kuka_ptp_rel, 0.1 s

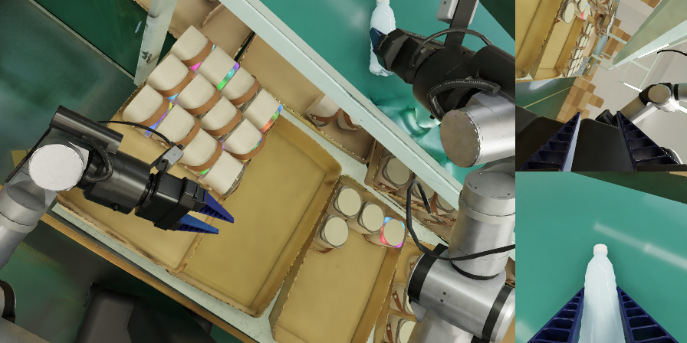R joints -116 -29 41 -44 -58 81 -65, 636 -15 533, 74 21 -64, 26 -96 -1, 42. L joints -10 51 6 -113 130 79 41, 272 103 344, -1 -99 -17, 46 -15 88, 49. Camera 211 297 1003, 24 -32 -92, 27 -88 38

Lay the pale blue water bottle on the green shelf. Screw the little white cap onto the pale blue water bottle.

R: PTP_REL {A1 -0.19, A2 0.19, A3 -0.10, A4 0.53, A5 -0.24, A6 0.11, A7 -0.37}
R: GRIP(24.6)
L: GRIP(49.7)
